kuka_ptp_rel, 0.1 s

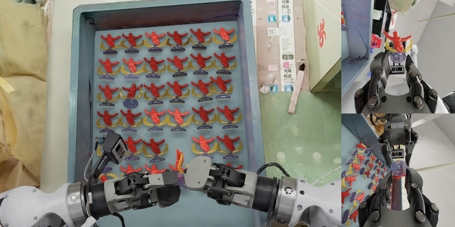R joints 1 -40 -37 -114 -94 26 -12, 329 30 247, 22 97 -8, 34 0 94, 29. L joints 11 -25 27 -112 -77 -29 -25, 320 59 250, 24 -97 -8, 30 0 95, 30. Camera 290 -6 897, 23 10 -97, 1 -99 -11

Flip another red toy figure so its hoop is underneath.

R: GRIP(26.3)
L: GRIP(24.6)
